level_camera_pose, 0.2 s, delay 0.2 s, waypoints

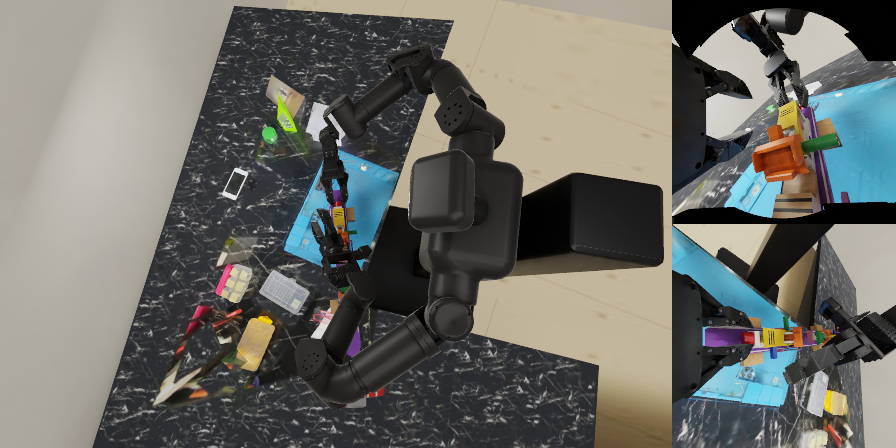R 4 1165 305, 15 70 -70, -99 12 -9, 30. L -64 1114 241, -38 42 83, -31 79 -54, 65. Camera 1259, 0 98 19, 100 0 0
R501791326515570430401512491030 L484778310462542583469579446065

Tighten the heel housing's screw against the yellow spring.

R501792326530566431406533491000 L484779310462541583469579446066
